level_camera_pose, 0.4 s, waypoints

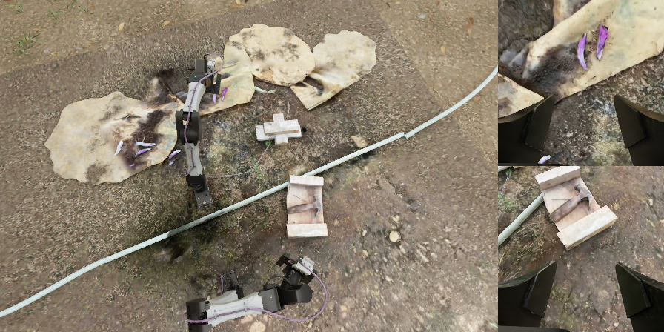R 200 1137 2, 45 43 78, 86 1 -51, 86. L -213 1202 857, 9 81 58, 99 1 -17, 86. Camera 1512, 0 94 33, 100 0 0
R550784250545543578586501449086 L447801464509581558599501483086

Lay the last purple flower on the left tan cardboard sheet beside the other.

R550784250546542578586501449087 L447802464509582556598501482087
